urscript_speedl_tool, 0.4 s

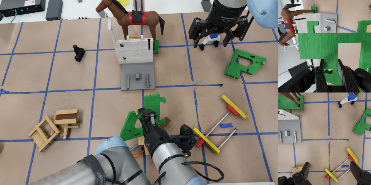R 201 475 372, -1 100 0, 100 1 1, 87. L -20 588 176, -36 54 77, 0 82 -57, 30. Camera 791, -5 91 40, 100 5 0

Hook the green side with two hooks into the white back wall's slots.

speedl(in_tool([0.000, 0.000, 0.000, 0.00, 0.00, 0.00]), a=5) # right
rq_move(2) # right
speedl(in_tool([0.001, -0.001, 0.001, 0.00, 0.00, 0.00]), a=5) # left
rq_move(255) # left
